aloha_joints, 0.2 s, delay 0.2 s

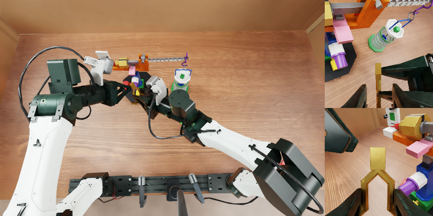R joints 45 92 44 34 -15 10, 309 104 206, 51 83 -23, 80 -55 -23, 32. L joints 0 72 65 -47 41 3, 312 149 258, 46 -64 -62, -39 -77 50, 27. Camera 61 25 785, 32 0 -95, -2 -100 -1
[0.008, 1.265, 1.140, -0.827, 0.709, 0.049, 0.28, 0.778, 1.600, 0.770, 0.590, -0.257, 0.177, 0.34]

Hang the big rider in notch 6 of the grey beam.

[-0.003, 1.271, 1.124, -0.795, 0.700, 0.037, 0.28, 0.778, 1.600, 0.770, 0.590, -0.257, 0.177, 0.22]
